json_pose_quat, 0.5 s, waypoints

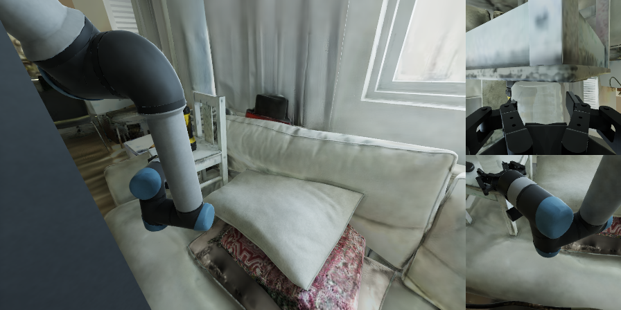R 436 405 326, 75 64 -18, -64 77 5, 55. Camera 47 -237 661, 69 57 -45, 60 -79 -8
{"arm": {"position": [0.436, 0.405, 0.326], "rotation": [0.596, -0.247, 0.727, 0.236], "gripper": 0.055}}

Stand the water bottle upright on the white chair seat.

{"arm": {"position": [0.436, 0.404, 0.321], "rotation": [0.595, -0.247, 0.727, 0.236], "gripper": 0.015}}
